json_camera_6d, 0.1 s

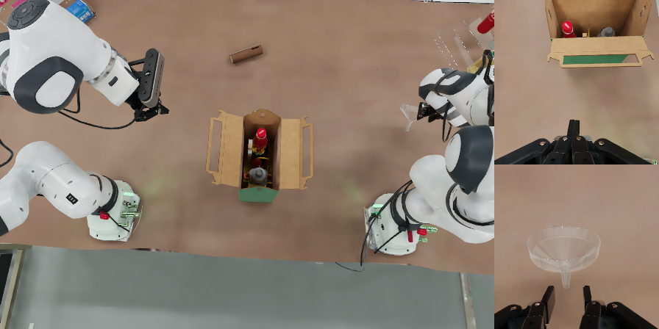R 672 -177 1092, 3 15 99, 98 21 -6, 38. L -223 -143 764, 34 26 90, -5 96 -26, 0. Camera 1114, 1 -26 -96
{"right": {"position": [0.672, -0.177, 1.092], "rotation": [0.214, -0.966, 0.142, 0.976, 0.207, -0.062], "gripper": 0.038}, "left": {"position": [-0.223, -0.143, 0.764], "rotation": [0.940, -0.037, -0.338, -0.055, 0.964, -0.260], "gripper": 0.000}}

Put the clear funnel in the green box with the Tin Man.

{"right": {"position": [0.663, -0.167, 1.100], "rotation": [0.210, -0.962, 0.176, 0.978, 0.205, -0.044], "gripper": 0.038}, "left": {"position": [-0.223, -0.143, 0.764], "rotation": [0.940, -0.038, -0.338, -0.055, 0.964, -0.260], "gripper": 0.000}}
